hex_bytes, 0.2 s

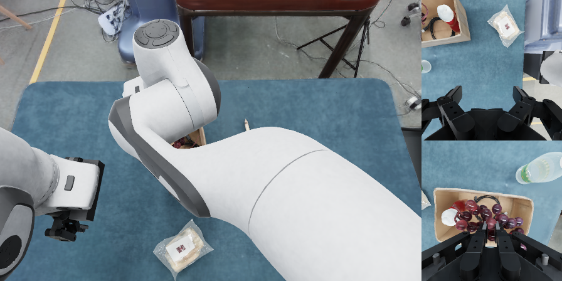R -94 628 312, -4 100 3, -23 -4 97, 11. L -251 549 94, 2 100 1, -4 1 -100, 85. Camera 864, 0 92 39, 100 0 0

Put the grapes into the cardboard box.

7F57F093C800800800FF0800800800800800800002
